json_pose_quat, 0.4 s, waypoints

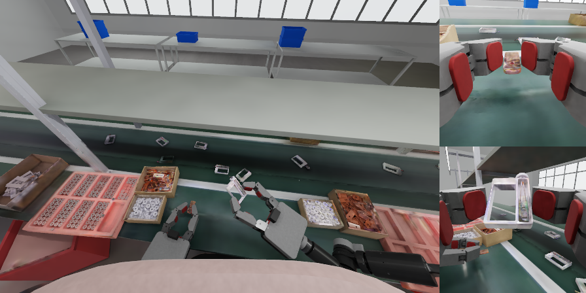R 349 -70 260, 60 78 16, 80 -60 -2, 33. L 361 138 77, 94 -27 -19, -27 -96 0, 21. Base. Camera 80 2 801, 68 -1 -73, 0 -100 1
{"right": {"position": [0.349, -0.070, 0.260], "rotation": [0.345, -0.582, -0.280, -0.681], "gripper": 0.033}, "left": {"position": [0.361, 0.138, 0.077], "rotation": [0.090, 0.763, -0.106, 0.632], "gripper": 0.021}, "base": [0.000, 0.000, 0.000]}

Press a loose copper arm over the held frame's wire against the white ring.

{"right": {"rotation": [0.345, -0.582, -0.280, -0.680], "gripper": 0.024}, "left": {"position": [0.373, 0.117, 0.124], "rotation": [0.161, 0.772, -0.088, 0.609], "gripper": 0.020}}
